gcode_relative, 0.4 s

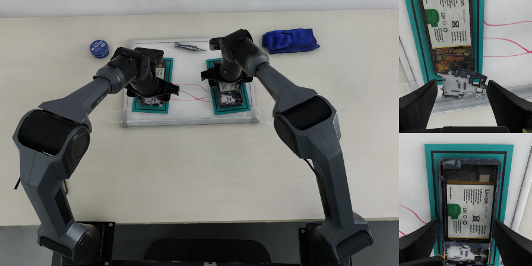R 451 -74 26, 10 0 -100, 12 -99 1, 73. L 385 143 59, 4 -2 -100, -15 -99 2, 68. Camera -2 1 847, 33 1 -94, 1 -100 -1

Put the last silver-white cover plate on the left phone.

T1 G91 G1 X0.0 Y0.0 Z0.0 A0.0 B0.0 C0.0 S60.0
T2 G91 G1 X8.5 Y5.1 Z-14.7 A-0.3 B-0.1 C0.3 S50.1
